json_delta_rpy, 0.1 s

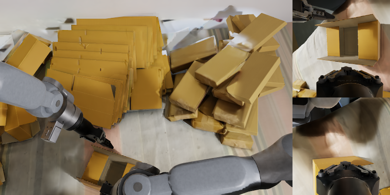R 204 156 107, 3 41 -91, 8 91 41, 0. L 351 186 105, -6 -57 -82, 11 82 -57, 0. Camera 101 6 995, 46 11 -88, 23 -97 0

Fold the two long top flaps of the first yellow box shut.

{"right": {"position": {"x": 7.2, "y": -1.2, "z": -1.5}, "rotation": {"roll": -0.1, "pitch": -0.1, "yaw": -0.2}}, "left": {"position": {"x": -9.3, "y": 0.7, "z": -1.7}, "rotation": {"roll": -0.1, "pitch": 0.3, "yaw": 0.1}}}
